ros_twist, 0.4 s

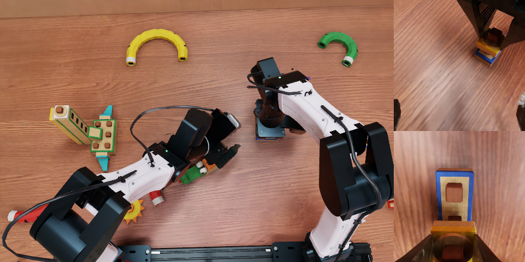R 326 -155 51, -1 1 -100, -100 3 1, 30. L 306 -47 83, 44 -64 -63, -82 -57 0, 91. Camera 19 24 908, 34 1 -94, -2 -100 -1

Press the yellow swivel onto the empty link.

right_twist: {linear: {x: -0.001, y: 0.000, z: 0.000}, angular: {x: 0.00, y: 0.00, z: 0.00}}
right_gripper: {position: 0.000}
left_twist: {linear: {x: 0.000, y: 0.000, z: 0.001}, angular: {x: -0.01, y: -0.01, z: 0.00}}
left_gripper: {position: 0.092}
